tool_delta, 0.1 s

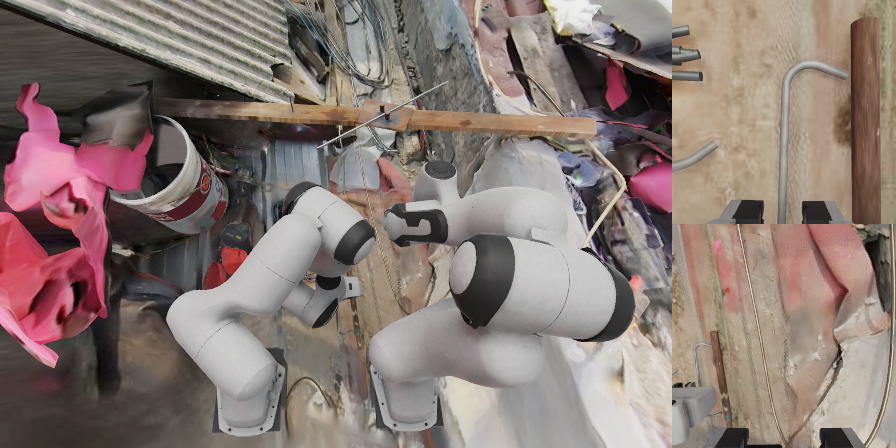R 236 938 538, 0 100 0, 100 0 2, 34. L 4 1263 464, 6 98 17, 99 -8 9, 18. Camera 1216, 1 86 52, 100 -1 0

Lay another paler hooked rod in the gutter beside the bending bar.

R500500500500500500502 L531444463504499461501
